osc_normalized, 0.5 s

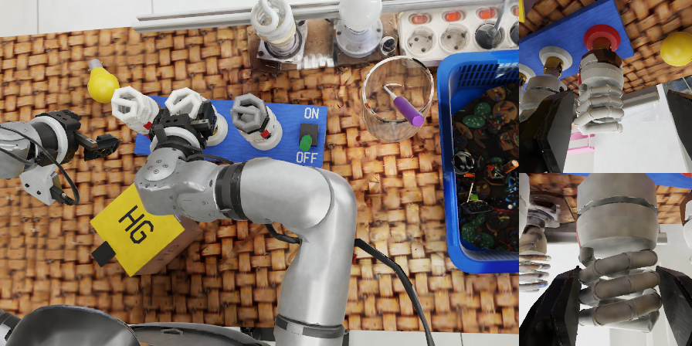R 344 41 139, 73 9 -68, -11 99 2, 52. L 309 172 156, 35 -19 -92, 48 88 0, 68. Camera 145 -202 853, 15 19 -97, 4 -98 -18

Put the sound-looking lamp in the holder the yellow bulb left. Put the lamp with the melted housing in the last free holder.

[-0.004, -0.001, -0.009, 0.000, 0.000, 0.000, 0.01, 0.000, 0.000, 0.000, 0.000, 0.000, 0.000, -0.74]
